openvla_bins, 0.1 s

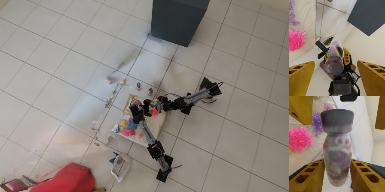R 123 49 1199, -66 -19 72, -25 -85 -46, 49. L 60 83 1160, 68 -46 57, -12 -84 -54, 92. Camera 1285, 1 -25 -97

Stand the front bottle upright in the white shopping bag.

128 128 128 128 128 128 20 128 128 128 128 128 128 254
